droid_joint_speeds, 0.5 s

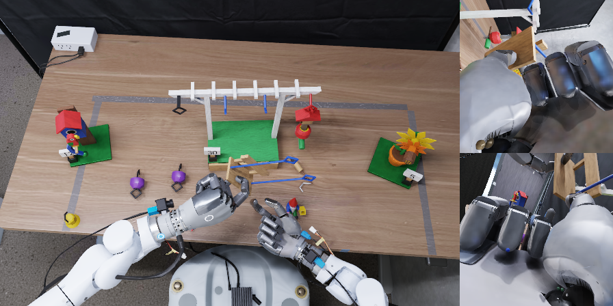R joints -86 -16 1 -106 82 -48 22, 362 -36 161, 41 54 73, -10 -78 62, 25, tips -46 -149 234, -43 -180 234, -20 -146 137, 1 -146 132, 19 -154 122. L joints 82 58 16 -132 122 11 30, 387 30 243, 90 -33 -28, -9 -78 61, 3, tips -28 163 226, -29 174 228, -8 146 136, 12 148 130, 31 153 121. Camera 26 25 1133, 43 2 -90, 5 -100 0

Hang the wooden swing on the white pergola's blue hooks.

[0.01, 0.03, -0.02, 0.00, 0.01, 0.00, -0.02, 0.72, 0.000, 0.000, 0.000, 0.000, 0.000, 0.000, 0.000, 0.000, 0.000, 0.000, 0.000, 0.000, 0.000, 0.000, 0.000, 0.00, 0.00, 0.00, 0.00, 0.00, 0.00, 0.00, 1.00, 0.000, 0.000, 0.000, 0.000, 0.000, 0.000, 0.000, 0.000, 0.000, 0.000, 0.000, 0.000, 0.000, 0.000, 0.000]
